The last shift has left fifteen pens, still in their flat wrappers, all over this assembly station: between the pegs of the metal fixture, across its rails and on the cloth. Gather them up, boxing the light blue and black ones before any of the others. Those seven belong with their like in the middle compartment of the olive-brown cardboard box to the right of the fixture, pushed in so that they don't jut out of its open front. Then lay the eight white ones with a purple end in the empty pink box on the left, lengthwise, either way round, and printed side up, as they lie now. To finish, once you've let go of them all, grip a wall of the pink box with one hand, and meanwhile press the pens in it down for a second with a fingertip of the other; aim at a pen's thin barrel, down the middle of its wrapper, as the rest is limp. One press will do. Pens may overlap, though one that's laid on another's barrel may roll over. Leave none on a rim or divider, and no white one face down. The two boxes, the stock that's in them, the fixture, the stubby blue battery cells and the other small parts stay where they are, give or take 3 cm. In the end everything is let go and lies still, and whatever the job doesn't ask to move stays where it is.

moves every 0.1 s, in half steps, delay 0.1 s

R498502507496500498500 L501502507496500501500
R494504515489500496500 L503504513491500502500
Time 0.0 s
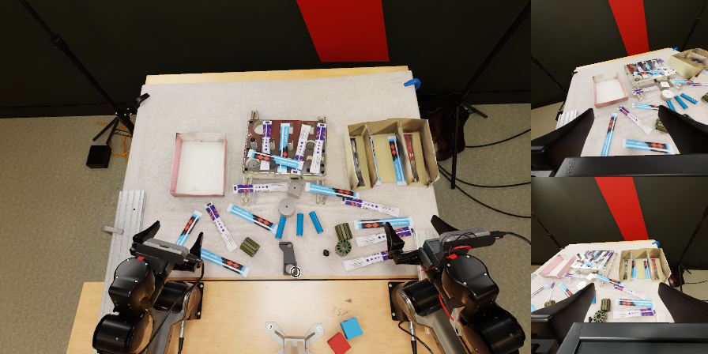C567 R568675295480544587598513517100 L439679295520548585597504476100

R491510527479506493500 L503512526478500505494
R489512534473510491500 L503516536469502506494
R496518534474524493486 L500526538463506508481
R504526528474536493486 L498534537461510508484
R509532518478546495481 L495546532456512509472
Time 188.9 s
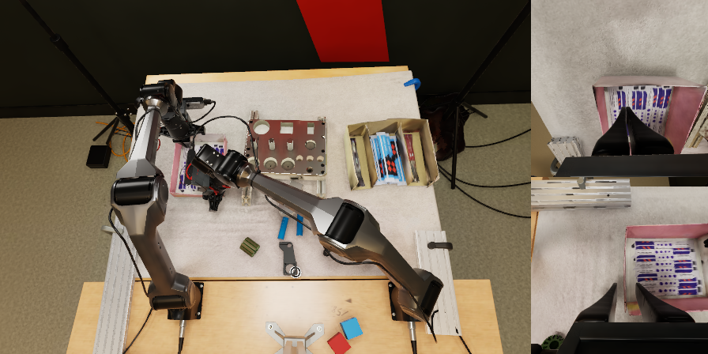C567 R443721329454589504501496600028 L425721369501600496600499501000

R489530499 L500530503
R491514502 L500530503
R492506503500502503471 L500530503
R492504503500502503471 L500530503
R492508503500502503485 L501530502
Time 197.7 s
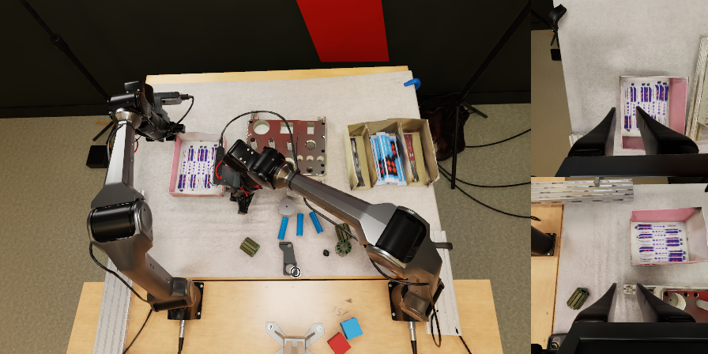C567 R465704324453588504503497600029 L415704367500598520600499501030

hold
hold
hold
hold
hold
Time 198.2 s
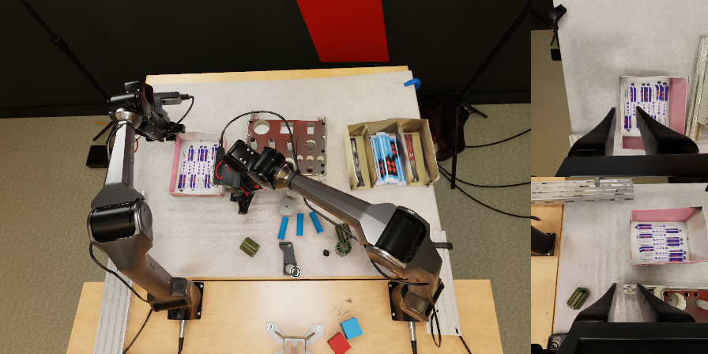C567 R466704324453588504503497600029 L415704367500598520600499501030

hold
hold
hold
hold
hold
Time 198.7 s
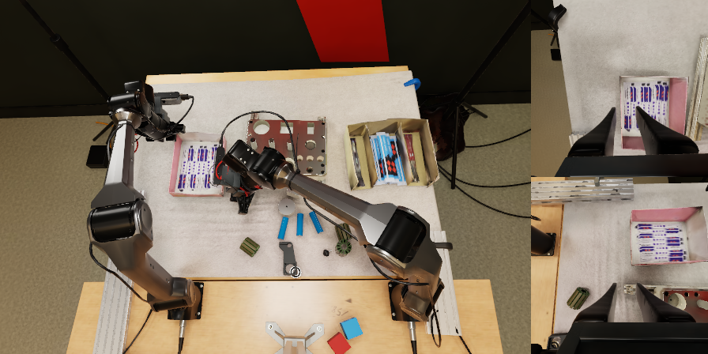C567 R466704324453588504503497600029 L415704367500598520600499501030

done
